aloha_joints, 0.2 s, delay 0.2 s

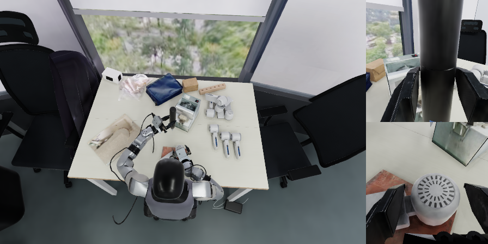R joints -15 -30 40 -41 37 47 -41, 272 -24 58, 86 32 -40, 41 -90 16, 69. L joints -49 45 -33 6 -60 2 -21, 387 24 208, 60 -80 8, -80 -60 2, 36. Camera -177 -44 1176, 49 1 -87, 6 -100 2
[-0.849, 0.786, -0.579, 0.102, -1.046, 0.035, -0.375, 0.46, -0.262, -0.527, 0.691, -0.710, 0.654, 0.817, -0.717, 0.87]

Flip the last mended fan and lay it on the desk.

[-0.285, 1.047, -0.349, -0.339, -1.117, -0.205, -0.578, 0.00, -0.263, -0.530, 0.698, -0.691, 0.644, 0.798, -0.703, 0.88]
